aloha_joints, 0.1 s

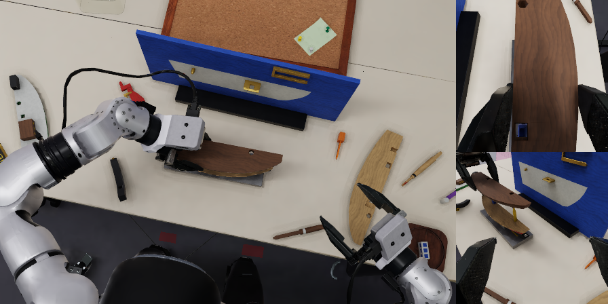R joints 23 -102 22 -6 89 -48 47, 240 -215 161, 62 76 -20, 77 -63 0, 81. L joints -73 59 -63 -1 -48 28 -53, 290 35 123, 0 -71 -70, -100 0 0, 49. Camera 82 -54 940, 26 5 -96, 20 -98 0
[-1.276, 1.037, -1.099, -0.025, -0.841, 0.486, -0.926, 0.60, 0.395, -1.781, 0.389, -0.103, 1.556, -0.831, 0.825, 0.98]

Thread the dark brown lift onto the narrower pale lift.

[-1.272, 1.035, -1.103, -0.019, -0.838, 0.485, -0.925, 0.10, 0.395, -1.781, 0.389, -0.103, 1.556, -0.831, 0.825, 1.00]
